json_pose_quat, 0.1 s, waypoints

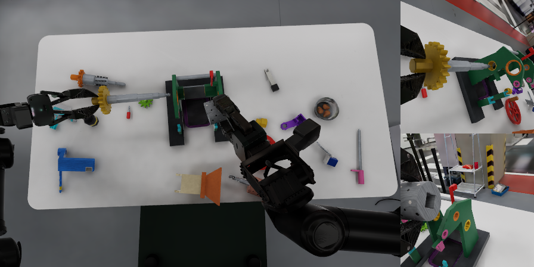R 453 -46 242, 72 43 -55, -52 -20 -83, 55. L 514 298 123, 29 -80 -52, -91 -5 -42, 22. Camera 284 -8 867, 17 1 -99, -3 -100 -1
{"right": {"position": [0.453, -0.046, 0.242], "rotation": [0.427, -0.743, 0.469, -0.213], "gripper": 0.055}, "left": {"position": [0.514, 0.298, 0.123], "rotation": [0.169, 0.561, -0.669, 0.458], "gripper": 0.022}}

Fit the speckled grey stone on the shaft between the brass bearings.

{"right": {"position": [0.462, -0.020, 0.211], "rotation": [0.458, -0.711, 0.485, -0.224], "gripper": 0.042}, "left": {"rotation": [0.169, 0.562, -0.668, 0.457], "gripper": 0.008}}
